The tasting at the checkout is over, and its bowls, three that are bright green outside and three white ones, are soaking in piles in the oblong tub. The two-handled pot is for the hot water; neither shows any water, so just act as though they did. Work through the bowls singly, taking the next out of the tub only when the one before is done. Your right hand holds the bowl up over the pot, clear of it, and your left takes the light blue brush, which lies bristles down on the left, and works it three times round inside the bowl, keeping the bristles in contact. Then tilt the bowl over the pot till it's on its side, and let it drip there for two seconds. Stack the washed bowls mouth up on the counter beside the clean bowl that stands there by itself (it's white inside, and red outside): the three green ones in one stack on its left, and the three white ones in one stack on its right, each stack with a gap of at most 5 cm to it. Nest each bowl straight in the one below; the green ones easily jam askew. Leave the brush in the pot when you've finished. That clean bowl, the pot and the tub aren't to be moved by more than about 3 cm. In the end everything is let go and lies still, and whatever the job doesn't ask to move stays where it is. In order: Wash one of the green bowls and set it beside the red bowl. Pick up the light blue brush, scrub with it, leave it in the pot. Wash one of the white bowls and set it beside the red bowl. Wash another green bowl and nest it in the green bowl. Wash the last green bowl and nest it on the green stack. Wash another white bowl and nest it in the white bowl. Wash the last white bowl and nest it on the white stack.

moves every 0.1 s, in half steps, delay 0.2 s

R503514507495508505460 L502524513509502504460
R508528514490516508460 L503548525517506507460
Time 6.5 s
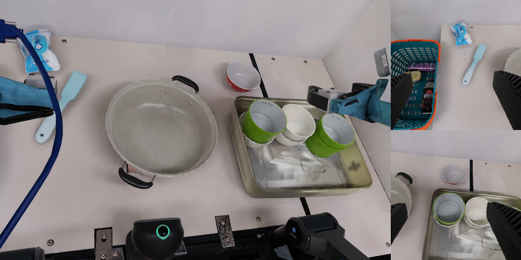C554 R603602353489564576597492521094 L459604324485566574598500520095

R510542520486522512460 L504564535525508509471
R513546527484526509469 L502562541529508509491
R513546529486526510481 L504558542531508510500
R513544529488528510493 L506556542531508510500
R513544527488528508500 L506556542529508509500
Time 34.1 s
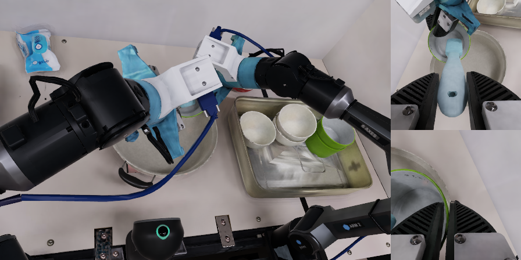C554 R540635378454570554529454584006 L520609333537570561555537425030

R472512497524480501495 L448476496497484495490
R469512494530478502495 L456488530491472492490
R467512490534476502495 L455494557488462488490
R467508490538474503495 L456500571486458487490
R474502489540476503495 L455504577486456485490
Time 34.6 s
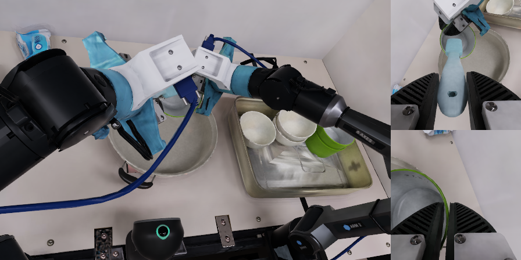C554 R534636377443558559520441578006 L510602334533568565566533432030

R476500485542476504495 L455504579488456486490
R484498487530484502495 L467502557492468488490
R487496483530484502495 L461498554496470487490
R489496482532486502495 L453498556494468487490
R493498482528488503495 L456500551496472489490
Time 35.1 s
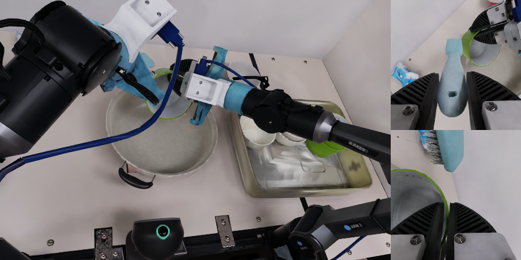C554 R529636375433542562512424564006 L503605348521572566584522450030

R495496481530490502495 L452502550496470489490
R498492479530490504495 L445502553496468487490
R498492479528490501495 L448500549496470487490
R500490478528490503495 L442502548496470487490
R503490474532490502495 L438502549496470487490
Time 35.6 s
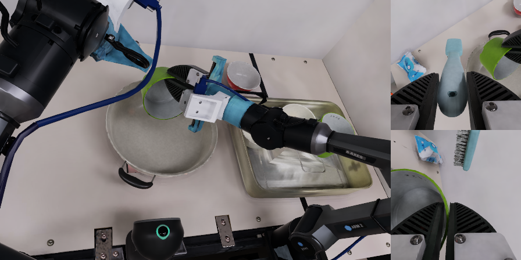C554 R528634372428528563509413549006 L493606359512573567594514468030

R505490474530492504495 L439502545496472487490
R505490472530492502495 L439502541498472487490
R507488475526494501495 L445502534498476487490
R508490477524494502495 L448502527500478490490
R510492481520496502495 L457500522500482492490
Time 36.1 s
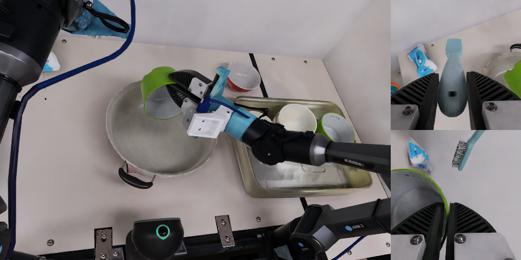C554 R528632367424515563509406533006 L481608369505574567599505487030

R507494485516498501495 L464500518499484494490
R504498489512498500495 L475496512501490496490
R507498485512498500495 L487496504500494498490
R511498484514498501495 L494494501
R512498482516498499495 L496494499
